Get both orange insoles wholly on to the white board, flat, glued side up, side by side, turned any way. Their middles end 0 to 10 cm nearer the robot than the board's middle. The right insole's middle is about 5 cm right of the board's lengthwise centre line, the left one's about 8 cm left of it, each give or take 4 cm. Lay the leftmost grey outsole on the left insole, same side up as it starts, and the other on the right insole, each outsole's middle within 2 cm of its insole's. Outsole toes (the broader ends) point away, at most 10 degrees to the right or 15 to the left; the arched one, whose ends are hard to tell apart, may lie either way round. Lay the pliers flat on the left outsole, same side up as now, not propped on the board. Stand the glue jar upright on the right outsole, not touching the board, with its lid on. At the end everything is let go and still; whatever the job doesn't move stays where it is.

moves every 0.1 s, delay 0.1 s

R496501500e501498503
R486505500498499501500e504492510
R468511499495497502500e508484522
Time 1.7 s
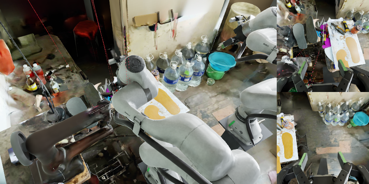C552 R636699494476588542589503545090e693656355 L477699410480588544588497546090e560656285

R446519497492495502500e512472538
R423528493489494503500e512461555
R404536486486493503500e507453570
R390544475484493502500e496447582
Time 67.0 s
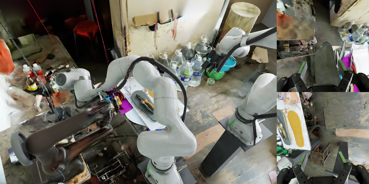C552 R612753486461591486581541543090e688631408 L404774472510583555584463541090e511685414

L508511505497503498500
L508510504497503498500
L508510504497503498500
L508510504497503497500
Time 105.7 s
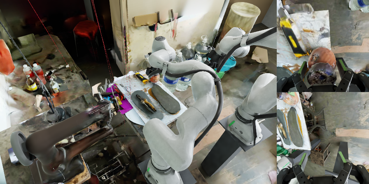C552 R612753486461591486580541543090e688631408 L530785508497600498589504546090e580696401

L500500500500500501494
L500499500500500500494
L500499500500500500486
L500499500500500500492
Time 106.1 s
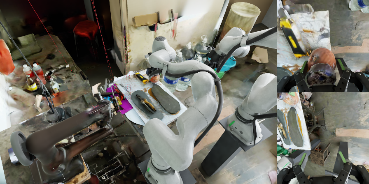C552 R612753486461591486580541543090e688631408 L530786508496600498588504547084e580697401

L500499500500500500479
L500499499500500500487
L500499499500500500487
L500499499500500500487
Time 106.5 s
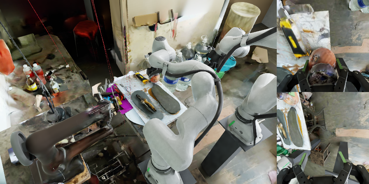C552 R612753486461591486580541543090e688631408 L530786508496600498588504547077e580696401

L500484499
L500469499
L501455497
L503443493
L509450476
L514460460
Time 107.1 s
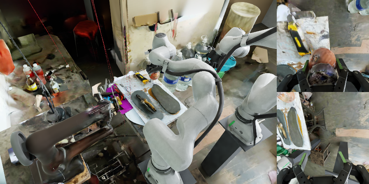C552 R612753486461591486580541543090e688631408 L529777510495600500588504547077e580695400

L516472448497499499490
L517481438497500499490
L517486433497500499490
L515488432497501499490
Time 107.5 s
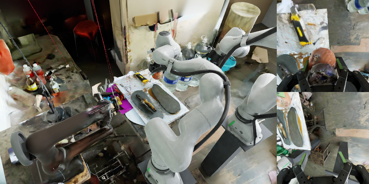C552 R612753486461591486580541543090e688631408 L534771501495600500588505548077e587690393

L513489432498502499490
L511490433498503499490
L511491434498503498490
L511491434498503498490
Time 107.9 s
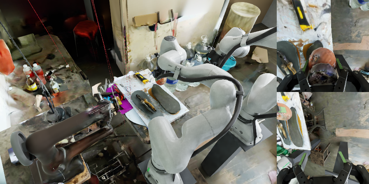C552 R612753486461591486580541543090e688631408 L540769487494600499587506549077e596688380

L511492434498503498490
L512493434498503498490
L512496434498504498490
L511500438498504498490
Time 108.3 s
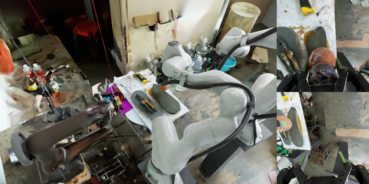C552 R612753486461591486581541543090e688631408 L544768472494600500587506550077e602686367

L509502443498504497490
L505502453497503497490
L502508466498503497490
L500512476498503497490
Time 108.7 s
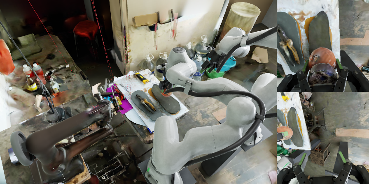C552 R612753486461591486581541543090e688631408 L548768460493600499587507549077e605685355

L499515483498503496490
L500516485498503496490
L500515486498503496490
L500514487498503497490
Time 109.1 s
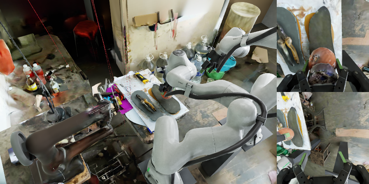C552 R612753486461591486581541543090e688631408 L548771458493600499587506549077e606685353

L499513488498503497490
L499513489498504497490
L498512489498503497490
L498510489498503497490
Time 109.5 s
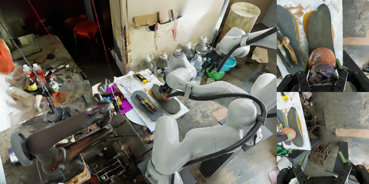C552 R612753486461591486581541543090e688631408 L548774458493600499587506549077e606686353

L498507489498503497490
L498505489498503497490
L498504489498504497490
L498504489498504497490
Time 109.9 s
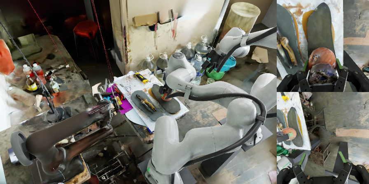C552 R612753486461591486581541543090e688631408 L548776458493600499587506549077e606686353

L499503490498503497490
L500502492499502497490
L501502493499502497490
L501502493499502497490
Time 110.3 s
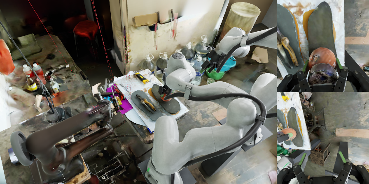C552 R612753486461591486581541543090e688631408 L547776457493600499587506548077e606686353

L501502492499502497490
L501502492499502497490
L501502492499502497490
L501502492498502497490
L501502492498502497490
L501501493499502497490
L501501494499502498490
L501501494
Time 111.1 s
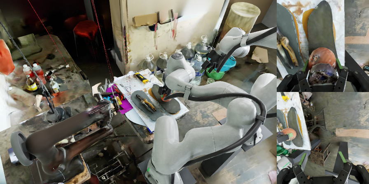C552 R612753486461591486581541543090e688631408 L547776456494600499588506548077e606685353

L501501495
L501501495
L501501495
L501501494
L501501494
L501501495
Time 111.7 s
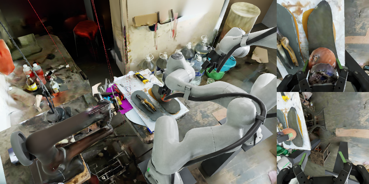C552 R612753486461591486581541543090e688631408 L547776456494600499588506547077e606685353

L502500496
L502500496
L501500496
L501500496
L501500496
L501500496
L501500496
L501500496
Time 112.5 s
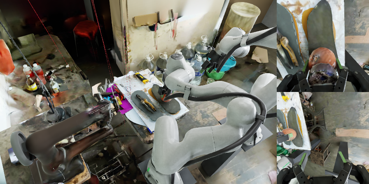C552 R612753486461591486581541543090e688631408 L547776456495600499588505547077e605684353

L501500497
L500500497
L500500498
hold
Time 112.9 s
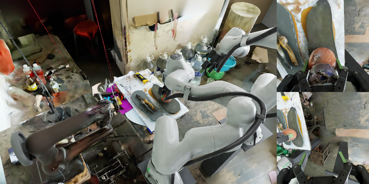C552 R612753486461591486581541543090e688631408 L548776455496600498588504547077e605683353

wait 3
L499502498
L499504498
L499504498
L499503498
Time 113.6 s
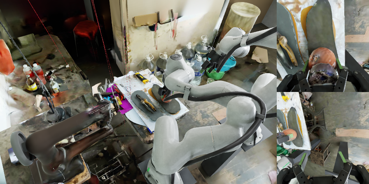C552 R612753486461591486581541543090e688631408 L548777455496600498588504547077e605683353

L499502499500500500514
L499501500500500500514
L499501500500500500514
L499501499500500500507
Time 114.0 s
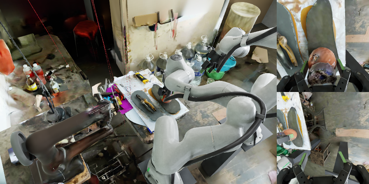C552 R612753486461591486581541543090e688631408 L547778455496600498588505546087e605683353

L500493499
L500486499
L500476498
L501469496
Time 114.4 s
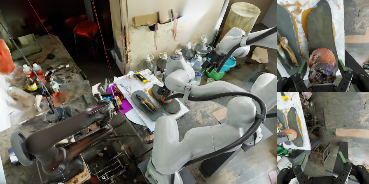C552 R612753486461591486581541543090e688631408 L547776456495600500588504546090e605683353

L502456494
L503446493497499499500
L503439493497498499500
L505436495497498499500
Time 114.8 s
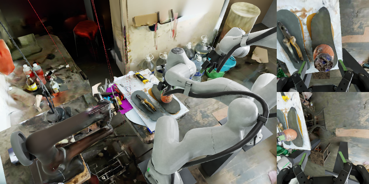C552 R612753486461591486581541543090e688631408 L546763456495600500589504545090e604679351

L506455497498497499500
L507475498498497500500
L506492498497497500500
L505499497497497501500
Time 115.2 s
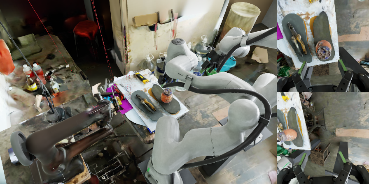C552 R612753486461591486581541543090e688631408 L546749455497600501590502544090e602674348

L505499498497497502500
L505499498497497502500
L505499498497497502500
L505499498497497502500
L504499498497497502500
L504499499497497502500
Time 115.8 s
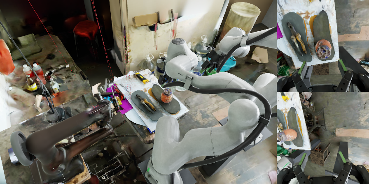C552 R612753486461591486581541543090e688631408 L547749455497600500589503545090e602674348

hold
hold
hold
hold
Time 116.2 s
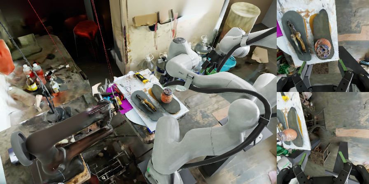C552 R612753486461591486581541543090e688631408 L548749455497600498589504546090e602674348

hold
L498501501
L497501501
L497500501
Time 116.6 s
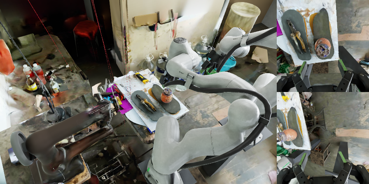C552 R612753486461591486581541543090e688631408 L548749455496600498588504547090e602674348

L497500501
L498500501
hold
hold
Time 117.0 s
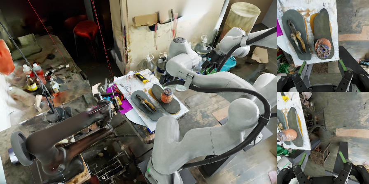C552 R612753486461591486581541543090e688631408 L548749455496600497588504547090e602674349

hold
hold
hold
hold
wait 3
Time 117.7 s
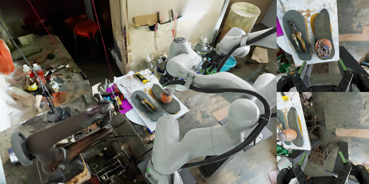C552 R612753486461591486581541543090e688631408 L547749455495600497588505547090e602675349

hold
hold
hold
hold
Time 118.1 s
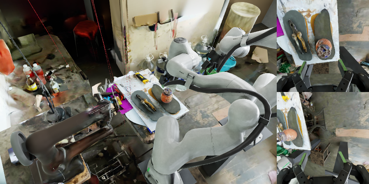C552 R612753486461591486581541543090e688631408 L547749455495600497588506547090e603675349

done
